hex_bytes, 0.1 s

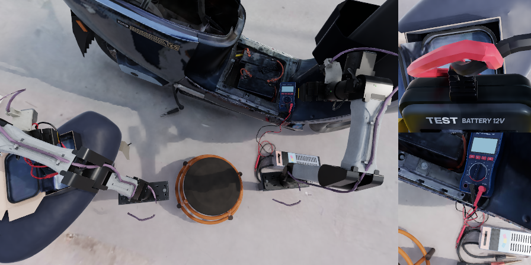R 460 681 400, -4 89 46, 100 0 9, 94. L -498 742 218, -11 96 26, 97 5 22, 75. Camera 953, 5 94 33, 100 -6 0

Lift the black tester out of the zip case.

7E07B780486E8678AA00083E8EE7C47A288176B659
